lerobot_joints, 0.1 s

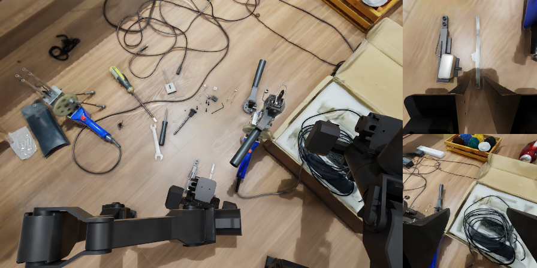R joints 1 69 73 -45 0 1, 345 -227 283, 75 0 -66, -1 -100 -1, 86. L joints -71 85 40 -37 -19 -72, 130 22 21, 35 0 -94, 2 -100 1, 19. Camera 116 24 778, 25 8 -96, 30 -95 0
{"right_j1.pos": 0.6, "right_j2.pos": 69.0, "right_j3.pos": 72.9, "right_j4.pos": -45.4, "right_j5.pos": 0.5, "right_j6.pos": 1.1, "right_grip.pos": 100, "left_j1.pos": -71.3, "left_j2.pos": 85.4, "left_j3.pos": 39.7, "left_j4.pos": -37.4, "left_j5.pos": -19.4, "left_j6.pos": -71.6, "left_grip.pos": 22}

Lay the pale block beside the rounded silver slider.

{"right_j1.pos": 0.6, "right_j2.pos": 69.0, "right_j3.pos": 72.9, "right_j4.pos": -45.4, "right_j5.pos": 0.5, "right_j6.pos": 1.1, "right_grip.pos": 100, "left_j1.pos": -69.9, "left_j2.pos": 80.8, "left_j3.pos": 42.5, "left_j4.pos": -44.1, "left_j5.pos": -19.3, "left_j6.pos": -70.8, "left_grip.pos": 25}
